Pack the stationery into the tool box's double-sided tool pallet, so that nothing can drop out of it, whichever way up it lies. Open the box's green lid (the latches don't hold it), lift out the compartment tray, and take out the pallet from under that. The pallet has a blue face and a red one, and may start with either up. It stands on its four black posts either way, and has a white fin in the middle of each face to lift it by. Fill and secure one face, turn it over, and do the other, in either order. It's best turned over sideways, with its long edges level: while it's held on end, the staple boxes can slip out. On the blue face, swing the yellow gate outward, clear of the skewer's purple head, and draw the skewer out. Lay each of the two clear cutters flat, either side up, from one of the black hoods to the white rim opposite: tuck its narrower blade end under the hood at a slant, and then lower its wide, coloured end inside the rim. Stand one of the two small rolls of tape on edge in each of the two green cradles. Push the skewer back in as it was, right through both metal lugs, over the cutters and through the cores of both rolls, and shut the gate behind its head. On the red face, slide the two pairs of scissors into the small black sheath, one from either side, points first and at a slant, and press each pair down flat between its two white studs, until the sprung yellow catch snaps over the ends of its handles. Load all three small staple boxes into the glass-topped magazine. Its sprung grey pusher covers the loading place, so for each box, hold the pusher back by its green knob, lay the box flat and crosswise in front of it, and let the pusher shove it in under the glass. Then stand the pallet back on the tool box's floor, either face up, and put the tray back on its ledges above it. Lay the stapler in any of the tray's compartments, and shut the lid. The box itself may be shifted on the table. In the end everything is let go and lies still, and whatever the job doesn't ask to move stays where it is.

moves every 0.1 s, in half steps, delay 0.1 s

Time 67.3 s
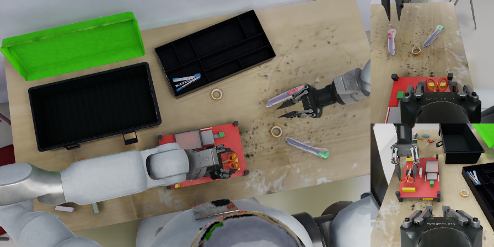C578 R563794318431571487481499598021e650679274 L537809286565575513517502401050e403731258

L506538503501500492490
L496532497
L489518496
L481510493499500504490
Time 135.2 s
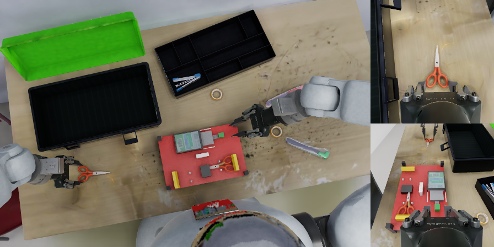C578 R531805307435575488481499598028e641688290 L419830279535594502504501400049e375685231

hold
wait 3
L502454500
L506408499
L552414503503494492490
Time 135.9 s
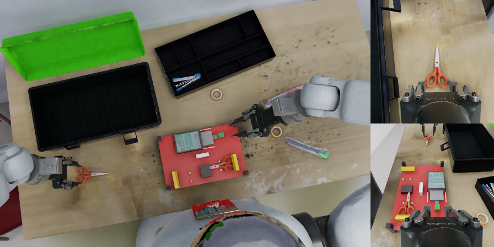C578 R531805307435575488481499598028e641688290 L418827278535594501504500400049e375684228

L597440501505492485490
L619466491504492480490
L619480493504490480490e501516494
L622488487502490480490e502520502
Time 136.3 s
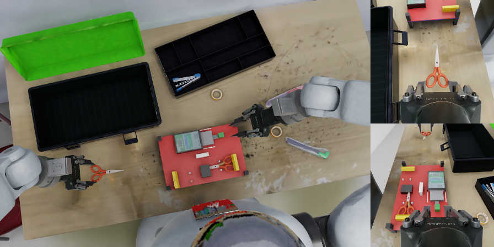C578 R531805307435575488481499598028e641688290 L435814277543590506511501401049e374681219

L622488487504490480490
L618488487500494500490
L619488485495496517490
L633480485493502527490
